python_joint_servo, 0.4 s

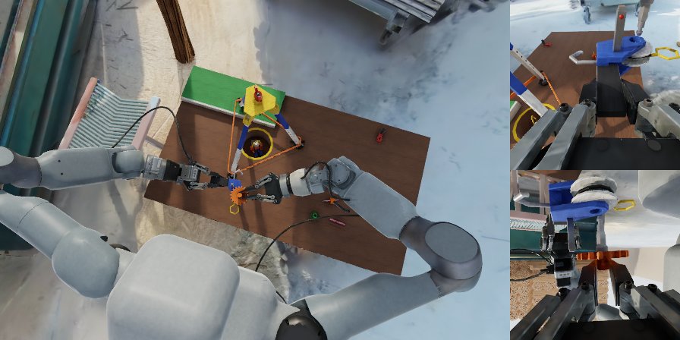R joints -143 -42 77 103 -115 -29 50, 281 11 460, -41 85 -34, -89 -46 -7, 14. L joints -37 -16 118 -114 -50 -26 22, 315 88 384, 17 -91 -38, -99 -15 -7, 24. Camera 115 -83 1541, 23 7 -97, 30 -95 0
right.servo_j([-2.496, -0.736, 1.344, 1.805, -2.009, -0.514, 0.864])
right.gripper.move(0.014)
left.servo_j([-0.648, -0.280, 2.052, -1.985, -0.872, -0.458, 0.386])
left.gripper.move(0.024)

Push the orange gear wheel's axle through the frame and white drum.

right.servo_j([-2.527, -0.735, 1.391, 1.787, -2.019, -0.496, 0.888])
right.gripper.move(0.000)
left.gripper.move(0.000)
